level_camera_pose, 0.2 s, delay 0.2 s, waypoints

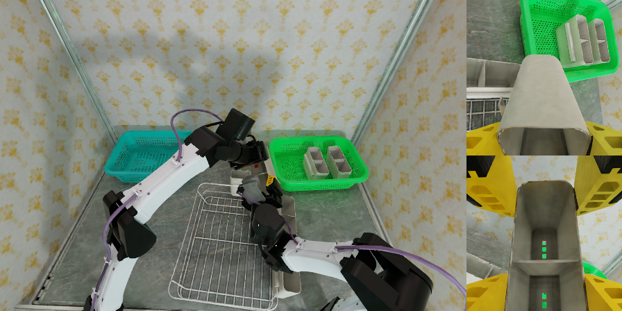R 89 573 446, 10 -4 99, 84 -54 -11, 51. L 69 533 505, 53 70 48, 83 -55 -10, 52. Camera 810, 0 72 70, 100 0 0
R522643361510496599584446489051 L517633376553570548583445490052

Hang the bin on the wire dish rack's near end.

R522643361509496599584447490077 L518633376553570547583445489012
